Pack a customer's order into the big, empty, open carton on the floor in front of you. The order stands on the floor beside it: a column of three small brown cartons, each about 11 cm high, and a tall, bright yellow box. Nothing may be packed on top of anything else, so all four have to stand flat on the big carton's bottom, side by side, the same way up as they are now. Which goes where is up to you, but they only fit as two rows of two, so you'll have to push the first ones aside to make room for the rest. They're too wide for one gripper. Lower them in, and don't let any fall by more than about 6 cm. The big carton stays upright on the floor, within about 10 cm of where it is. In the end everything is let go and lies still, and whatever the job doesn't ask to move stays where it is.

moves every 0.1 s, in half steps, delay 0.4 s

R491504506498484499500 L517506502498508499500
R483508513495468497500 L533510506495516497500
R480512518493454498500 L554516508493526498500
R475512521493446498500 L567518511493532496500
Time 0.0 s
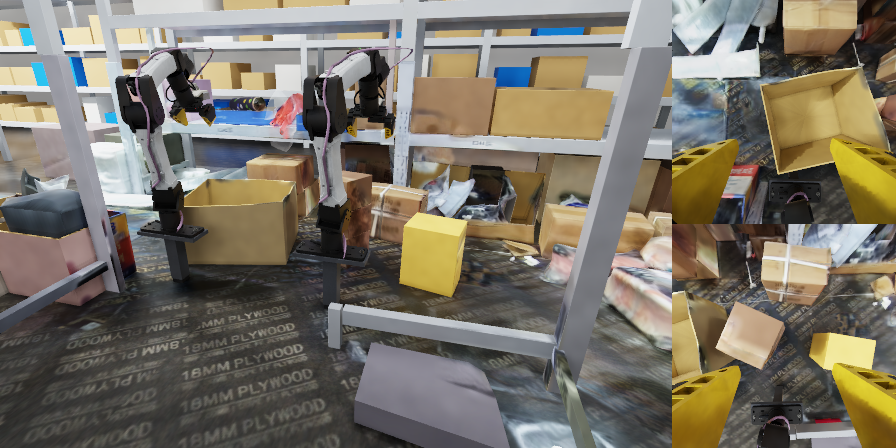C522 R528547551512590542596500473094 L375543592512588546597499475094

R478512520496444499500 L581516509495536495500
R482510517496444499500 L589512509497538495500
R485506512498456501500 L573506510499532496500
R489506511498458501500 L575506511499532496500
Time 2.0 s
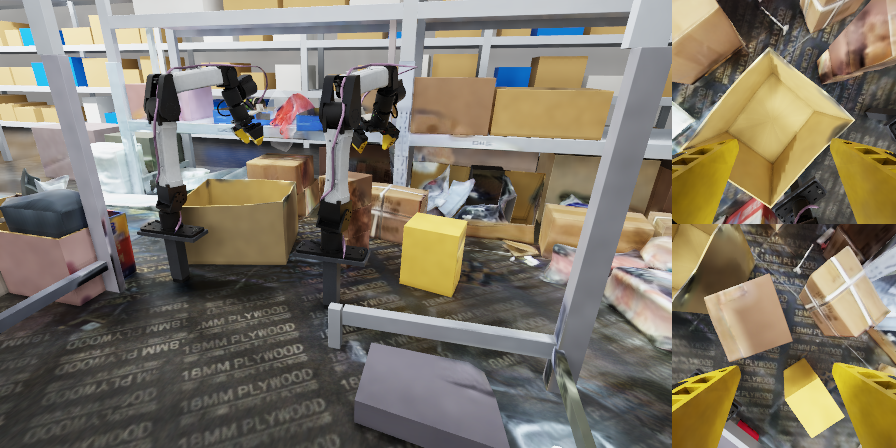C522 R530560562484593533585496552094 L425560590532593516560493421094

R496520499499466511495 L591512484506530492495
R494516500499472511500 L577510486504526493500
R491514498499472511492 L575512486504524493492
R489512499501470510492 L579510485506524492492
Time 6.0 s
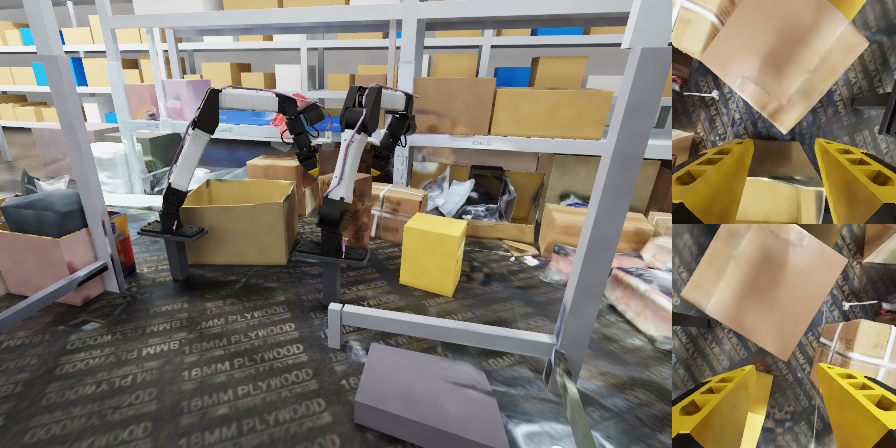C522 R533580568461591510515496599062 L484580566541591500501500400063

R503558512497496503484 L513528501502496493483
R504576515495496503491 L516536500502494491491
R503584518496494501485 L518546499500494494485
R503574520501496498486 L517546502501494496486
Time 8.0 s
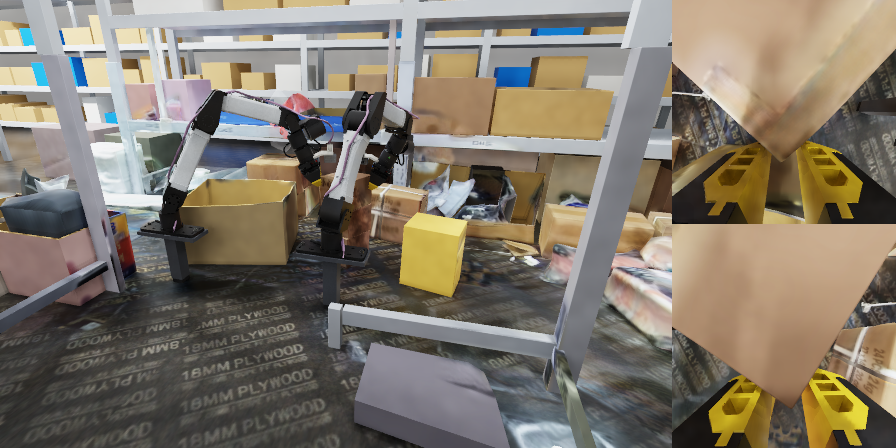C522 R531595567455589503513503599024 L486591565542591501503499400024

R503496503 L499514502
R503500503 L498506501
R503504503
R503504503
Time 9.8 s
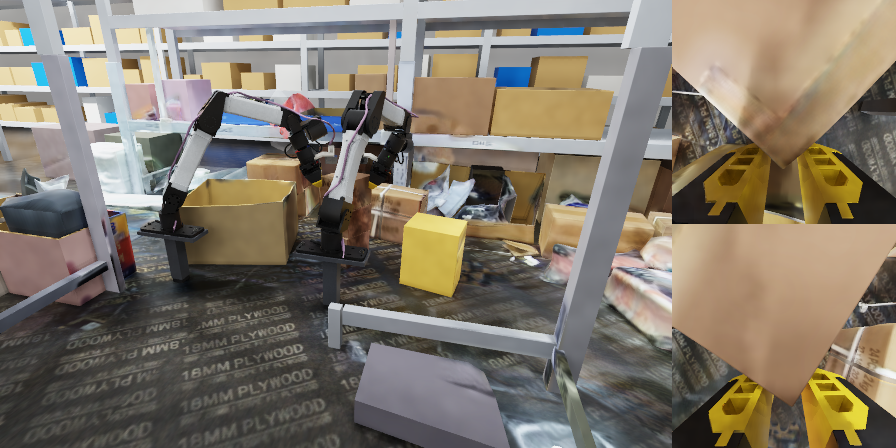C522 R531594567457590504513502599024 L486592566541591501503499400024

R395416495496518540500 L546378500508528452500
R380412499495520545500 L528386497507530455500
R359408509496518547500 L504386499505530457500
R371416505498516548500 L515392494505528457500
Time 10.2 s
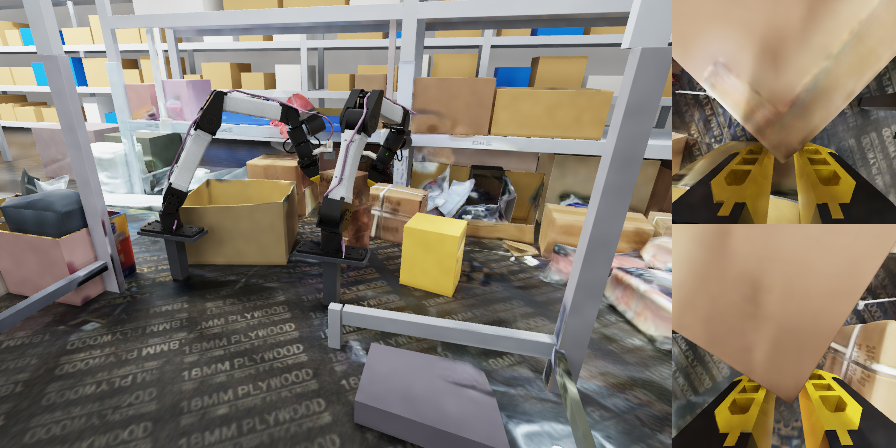C522 R530591568458591506518501598019 L484587568540592500501500400019

R368414508498514548500 L508398490503528458500
R381422505498514546500 L519410485501528458500
R369420512500512546500 L505414486499528459500
R358414519504510545500 L491410490501526458500
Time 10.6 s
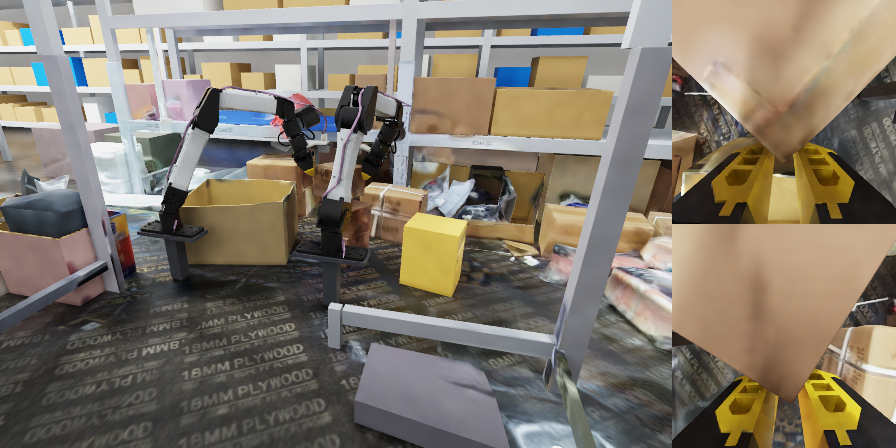C522 R524586570459591509523501597018 L478582572540592499496500400018

R376420516506508544500 L508416483501524458500
R377418520509506543500 L508414483502524460500
R373420521509506543500 L504418484502526460500
R358420527511502543500 L488422487500526461500
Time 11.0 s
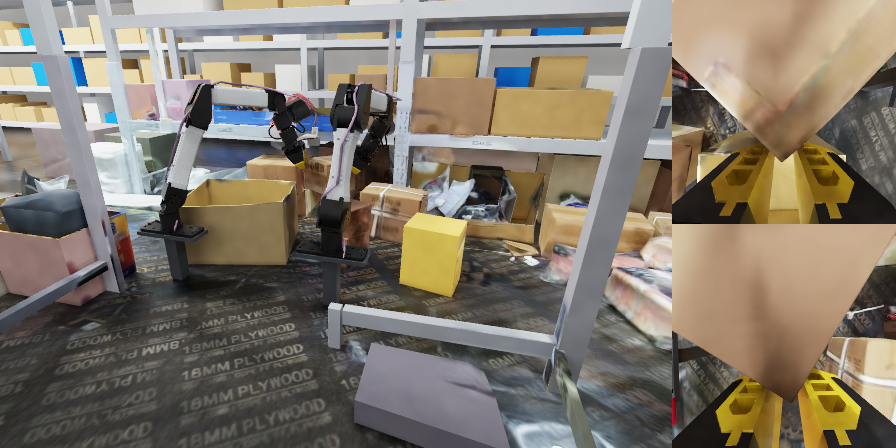C522 R516581572458590509527503596018 L470577575540591497493500400017

R374426523511502543500 L501428481502524460500
R372422526514500544500 L499428482502524460500
R398428521513500542500 L525436477501524458500
R383428525515498541500 L511438480499522459500
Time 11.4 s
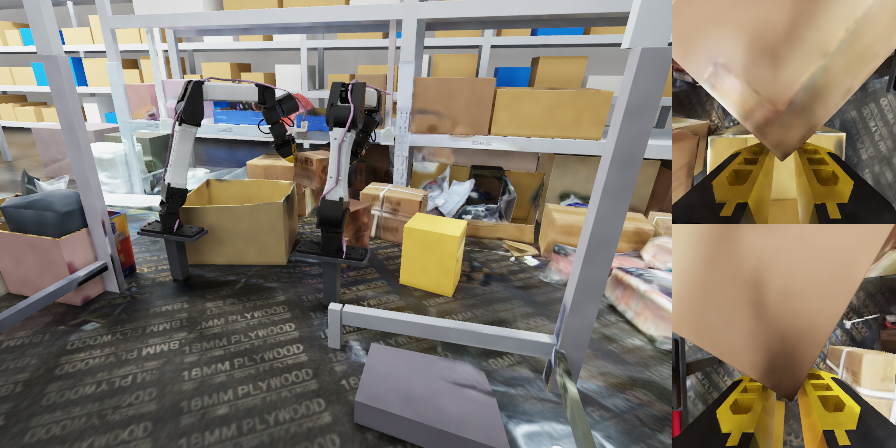C522 R506577574456589510528503596018 L460573578540591497492500400017

R367428527516496543500 L495440483500522461500
R349426530516494545500 L477438483500522461500
R370428526516494545500 L499440480502522460500
R400430520516496543500 L528444474502522460500
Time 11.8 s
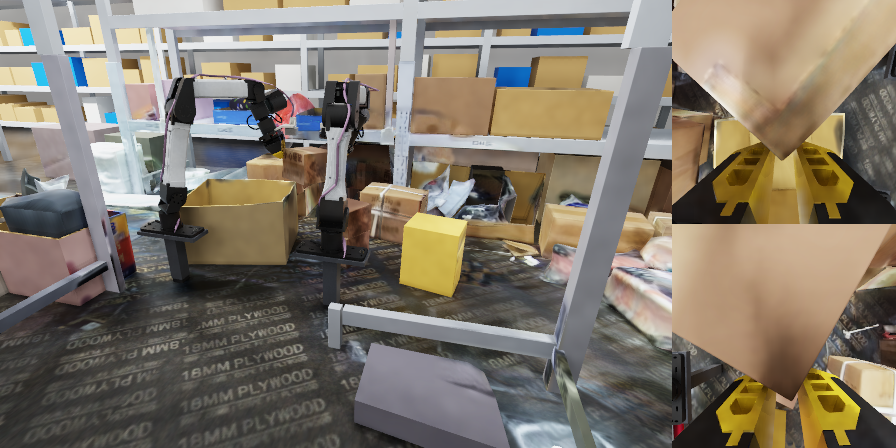C522 R497575576455589511528503596018 L451570580541591497491501400017

R397434519513494542500 L526450474502522460500
R376438525513492542500 L505454480500520461500
R349440530514488544500 L479454485500518461500
R368444525514488544500 L500450484502518460500
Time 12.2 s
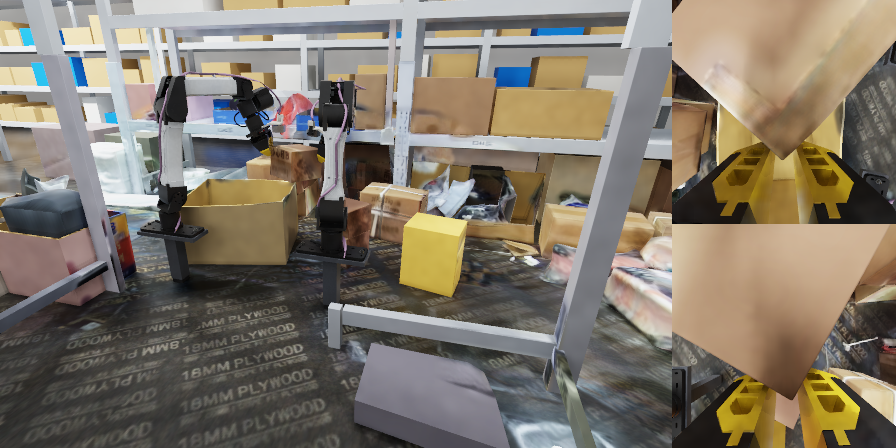C522 R486573579453588511527502596017 L440568582541591498492501400017

R397448519511490543500 L529452478504520460500
R395460518507490542500 L528460480504522460500
R373470521507488542500 L506468484504520460500
R347478524507484542500 L483468490504516462500
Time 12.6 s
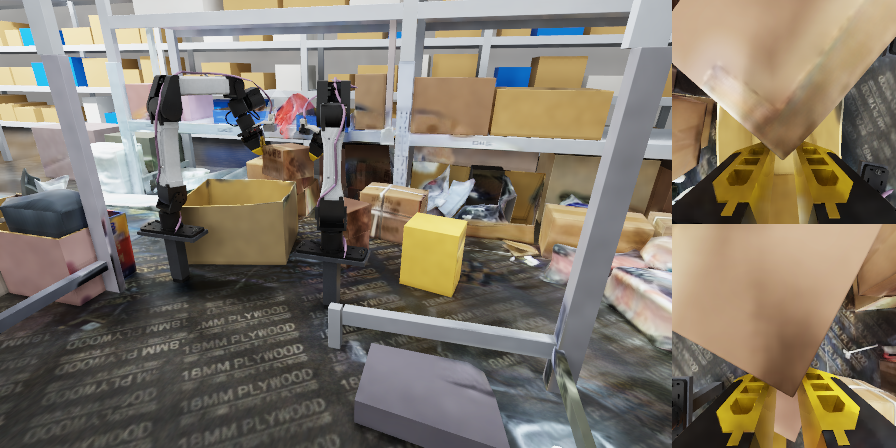C522 R477572581452587512527502596017 L431567582541591498492501400017

R367480521506486540500 L503462487506516461500
R371492520504486538500 L508468490508518461500
R370500518503486536500 L507476494510518458500
R360508519505484534500 L498482499510516458500
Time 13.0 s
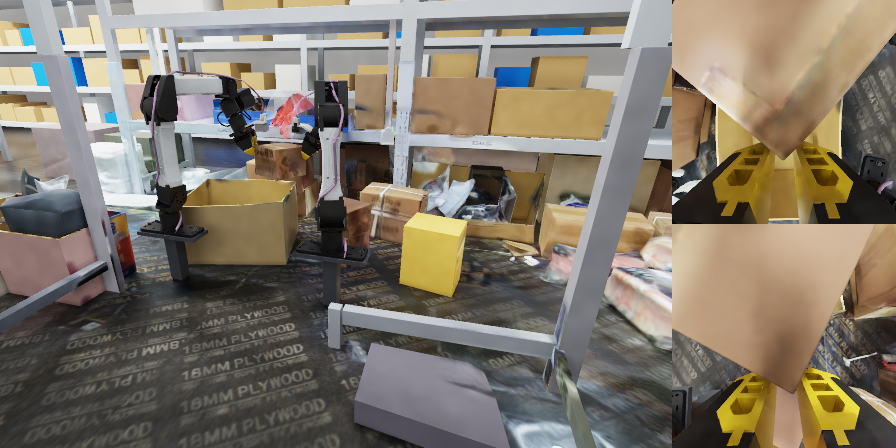C522 R470571582450586513526501597017 L424568583542591498493501400017

R357516522507484533500 L496492507514516459500
R361520523508486531500 L500500515516516459500
R371518522510486528500 L511502518517516456500
R378520522512488528500 L521512523515518457500
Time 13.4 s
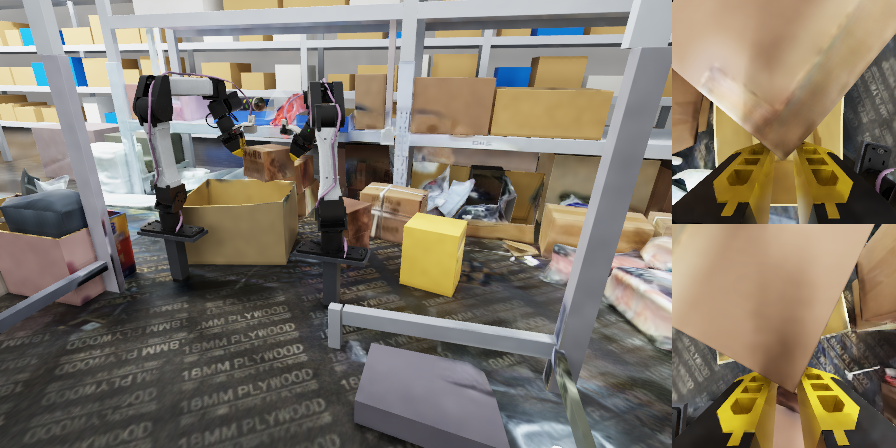C522 R459574583448585512524501597017 L413570583541591499495501400017

R384524523512490528500 L528520526515518457500
R384528523514490527500 L530528525513518457500
R384536525514492527500 L530540525511518458500
R387540526514492527500 L531548525510520458500
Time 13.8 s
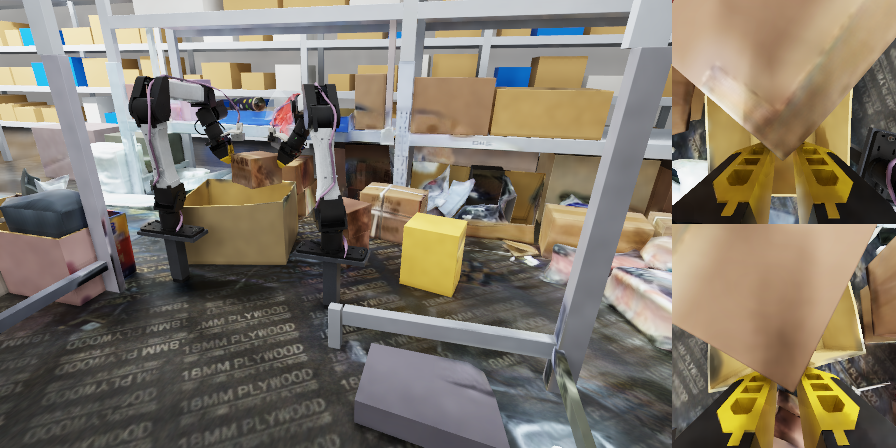C522 R448581585448585511522501597017 L402577585540592500496501400017

R389538526515494527500 L535546522511520458500
R391538527515496527500 L540548518510520458500
R394538528518498528500 L541550514510522460500
R396538530518500528500 L542552510508522461500
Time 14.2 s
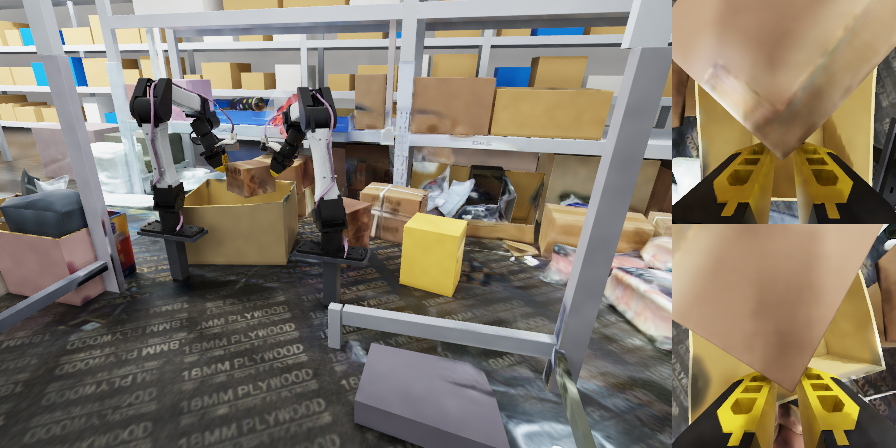C522 R441591586449585512524500597017 L395587588540591501494503400016

R398540527520504530500 L543556505504524462500
R398538527520506530500 L542558501502524462500
R400536529520508530500 L543560497501524465500
R402536530520512528500 L544562493498526468500
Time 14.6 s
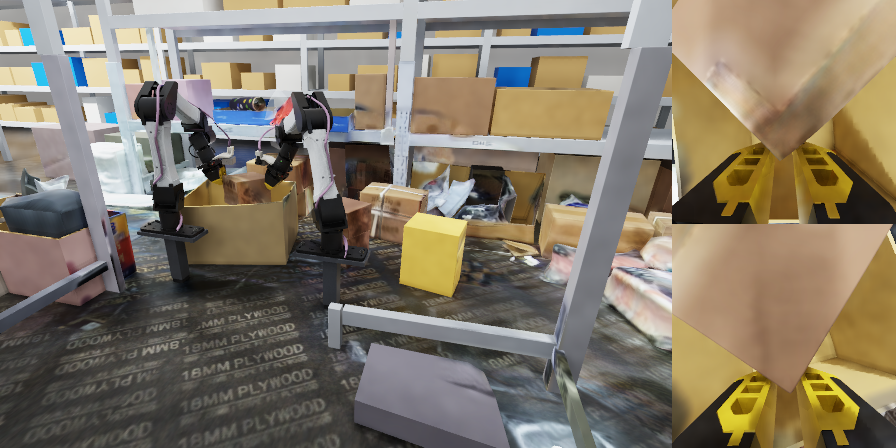C522 R436603585452587513529501596017 L390600591540591500490505401016

R406538527522516527500 L544562493494528469500
R408532529522516529500 L544556488492528471500
R408530527522520529500 L550558478488532472500
R409528531525522531500 L555556475487534474500
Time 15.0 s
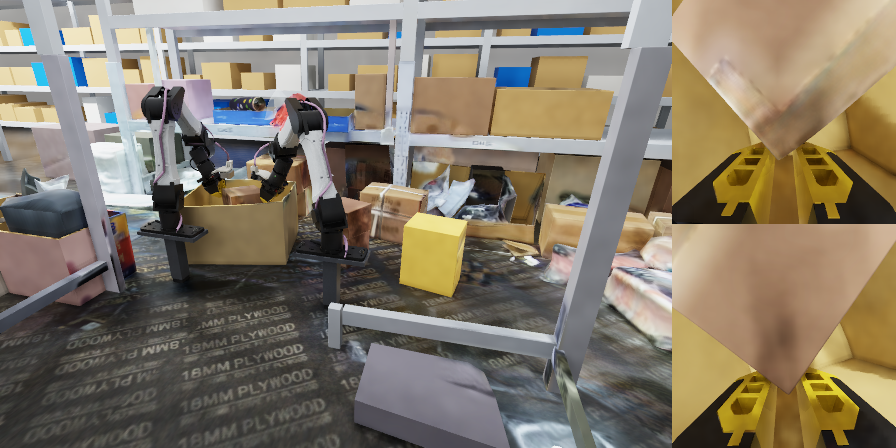C522 R432617582456588515536502593017 L387614594540592498482506402016

R412514536527522530500 L556546470485532475500
R419510538527524532500 L559542466482534478500
R422504541527528532500 L556538462478536479500
R441500543526524526504 L543524466481528484504
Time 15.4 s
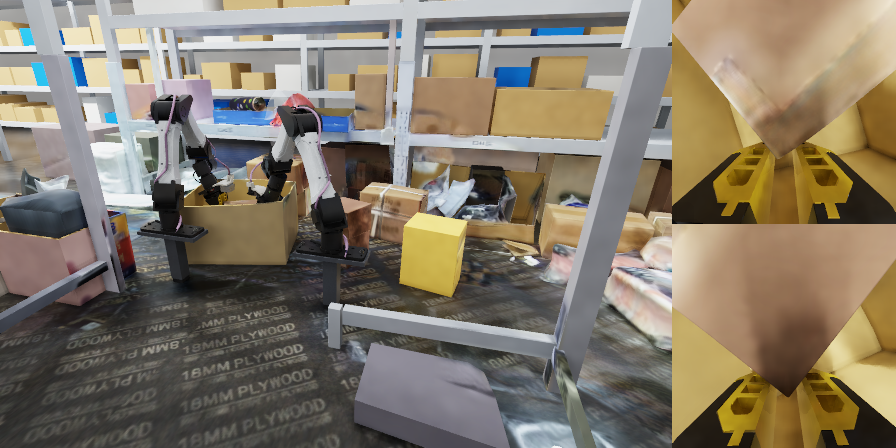C522 R430630577461591517546503589017 L387627595540591490470503405016

R457498542520518520500 L531510463484518488500
R472496543516512514500 L520498457485510490500
R488502539513510511500 L515496463485506491500
R488502539513508509500 L516494460485504490500
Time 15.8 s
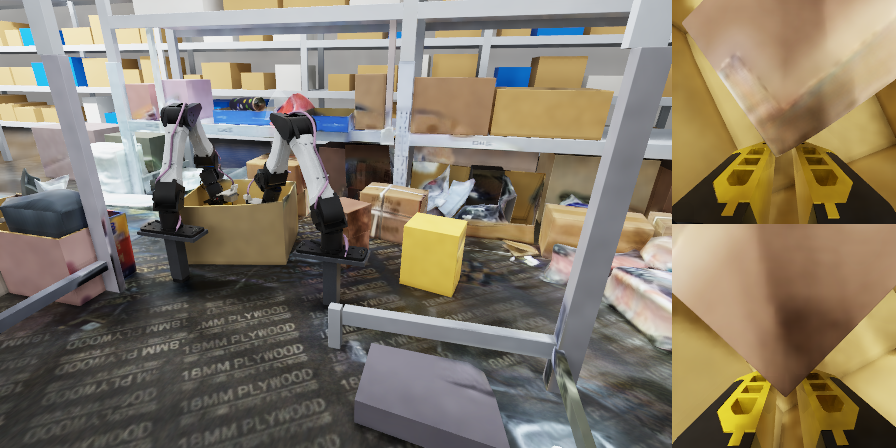C522 R428640571465592520556504583017 L390637598538591484455503411017

R497502534512508505515 L509496464485502491516
R504504530509508504515 L504496468486500493516
R512508524506508500509 L501496471486500495509
R518510514501506498500 L497498474489500497500
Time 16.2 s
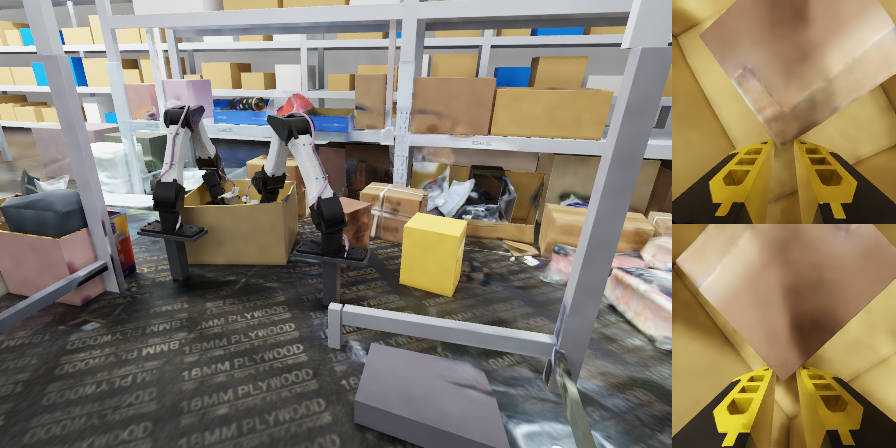C522 R426641570465591521559504581020 L390639599537591483451504413020

R523512510501506496500 L495498474489500499500
R527512507498506494500 L492498477490498501500
R532514504498506492500 L489500480490498501500
R528512503498504492500 L489498480492498500500
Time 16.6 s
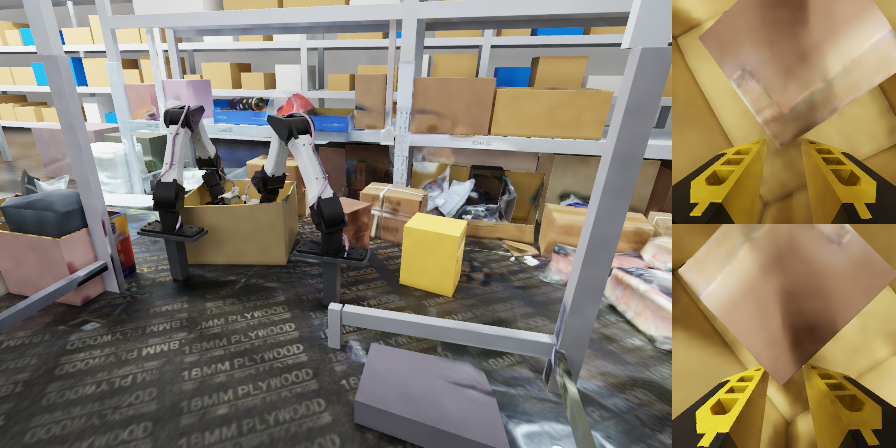C522 R426641572464590523559503580035 L390639599537591483451503413036

R522510505500504494500 L492498479492498500500
R516506506 L496498478491500498500
R515504509 L500498477491500498500
R513504509 L500498477491500498500
R511504510 L500498477491500498500
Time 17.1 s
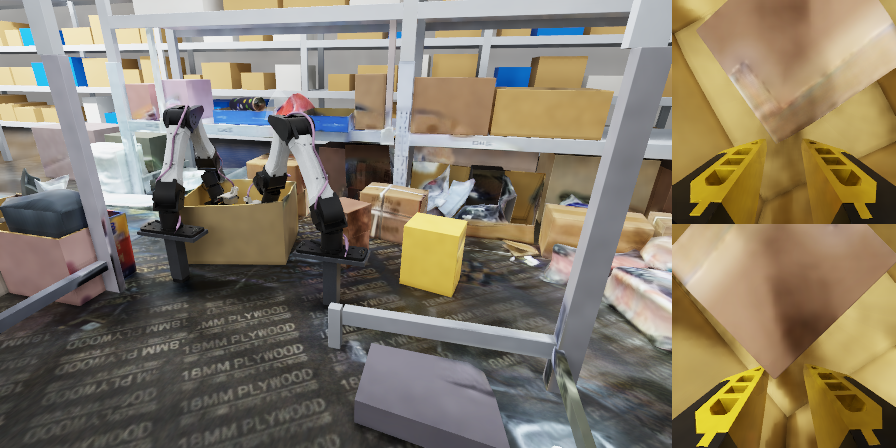C522 R428642571467592522561503580035 L389639599536592483452503412036

R509502510 L500498477491500498500
R506502507 L501498479491500498500
R503502505 L499498482493500498500
L501498487
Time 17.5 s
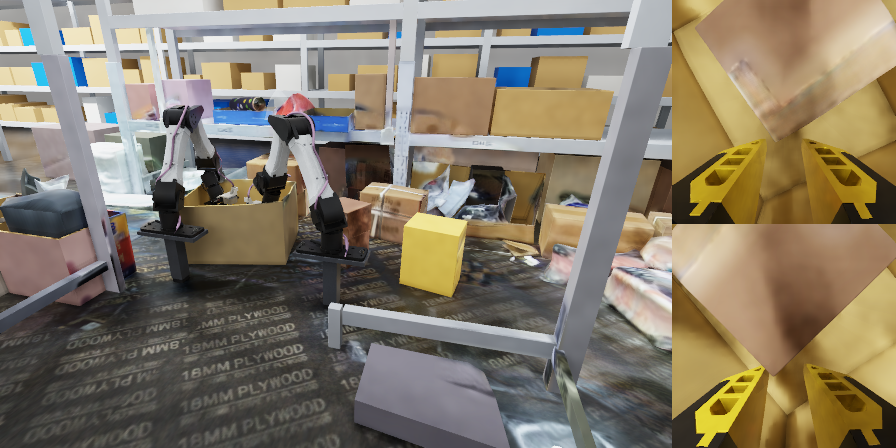C522 R429642571468592522561502579035 L388639599536592483452503412036

R497500503 L502498493
R497500503 L502498493
L503498495
L503498495
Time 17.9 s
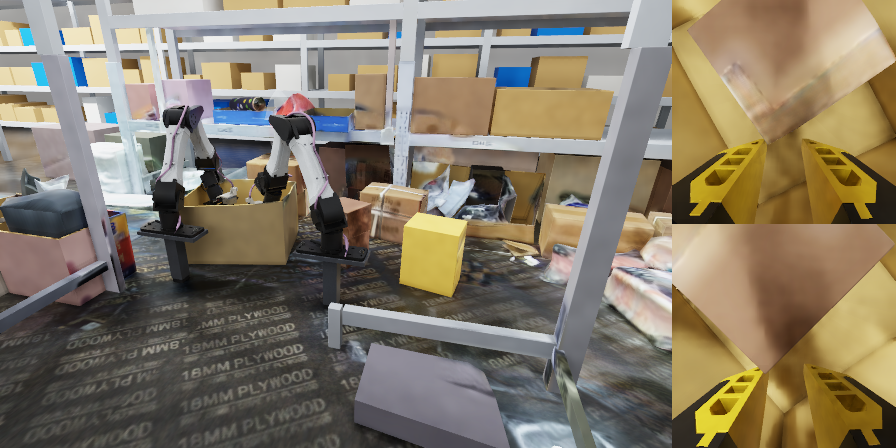C522 R430642572469592523562501579035 L388639597536591480452500412036

L503498495
L503498495
L503498495
L503498495
L503498495
L503498495
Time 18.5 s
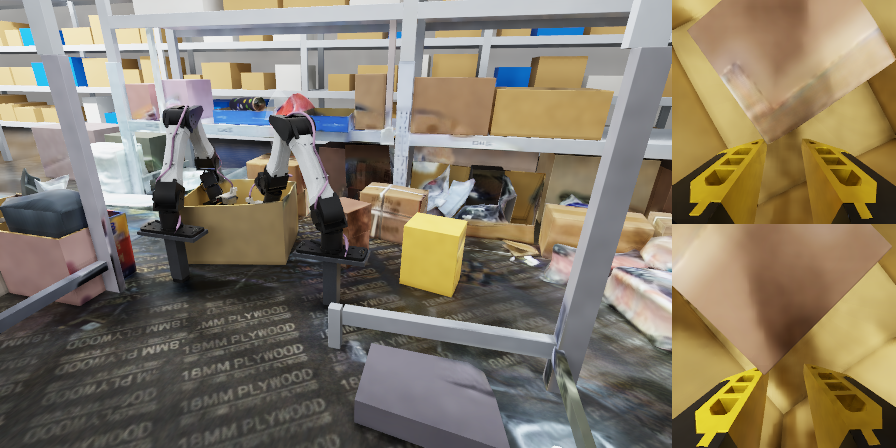C522 R430642572469592523562501579035 L388639597537591480452500412036

hold
hold
hold
R473486507506498507522 L496484499497494503500
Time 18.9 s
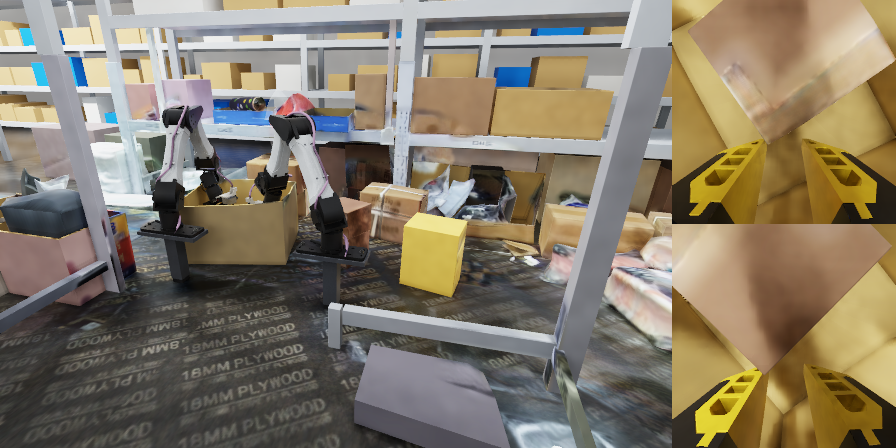C522 R430642572469592523562501579035 L388639597537591480452500412036

R446470514509496512522 L492468500495488503500
R430462517512496513512 L490456501493482506500
R432472516509498512521 L487450512496478507500
R439488518507504511521 L481452524500474508500
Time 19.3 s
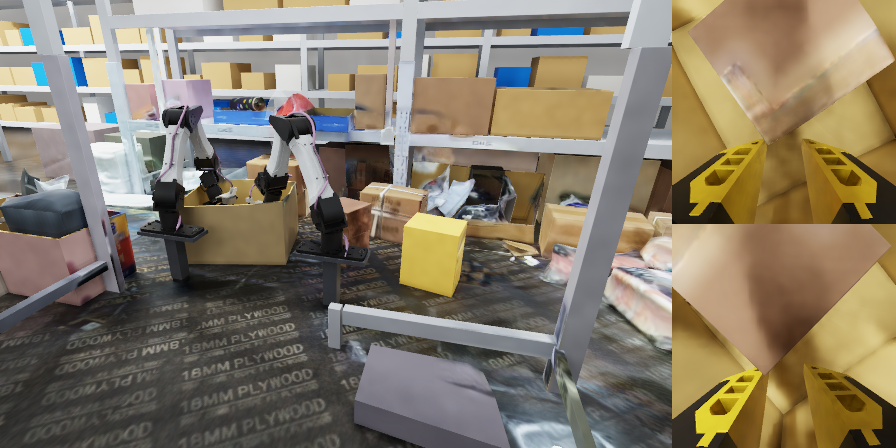C522 R430642572468592524562501579040 L388639596537591480452500412036

R461512517502508506511 L476452535503472510500
R476538511494512502500 L472448543507472511500
R474540517496512501500 L474444548509472512500
R466546519497512503500 L471440547510472514500
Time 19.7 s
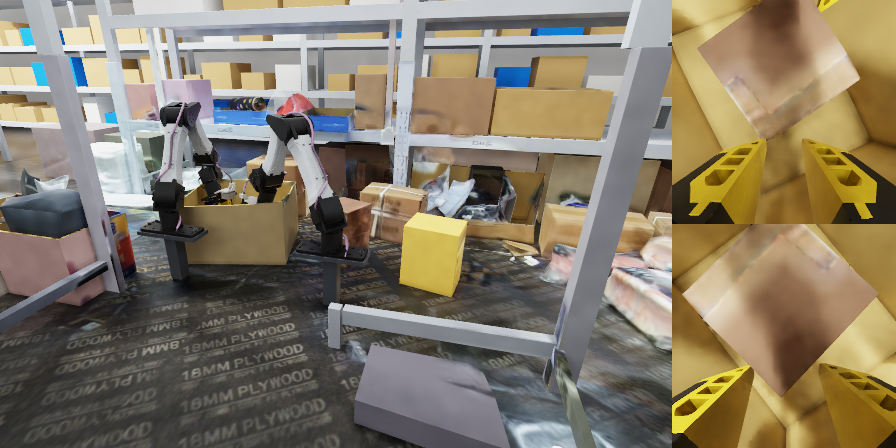C522 R422638575463588528559499581072 L388633593537590476457494410036

R460540527500512506500 L469440546510472514500
R452524536505510511500 L464440545510472516500
R433492553511510520500 L460440544512472515500
R420472571519510526500 L460440544512472515500
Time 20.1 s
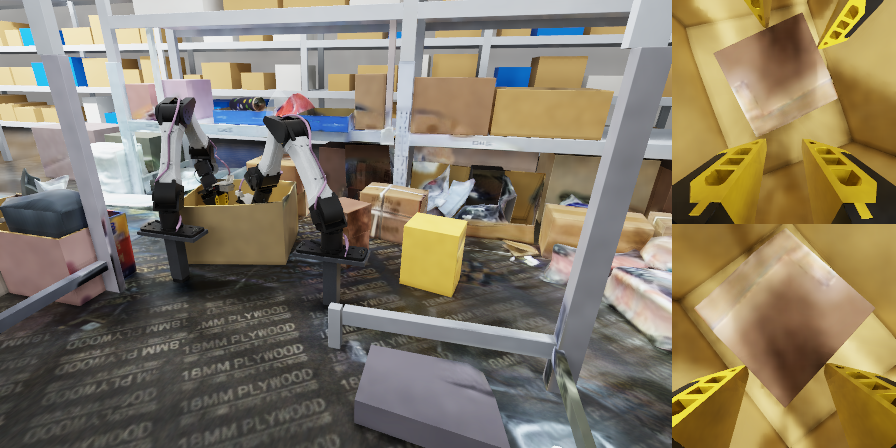C522 R417638578461586532562499579078 L385625594538590478468491406036

R410466580522508529500 L458440544514472513500
R408466582522508529500 L459442546516472512500
R426470563517506524500 L466458542515478510500
R423470560515502525500 L468458542517478508500
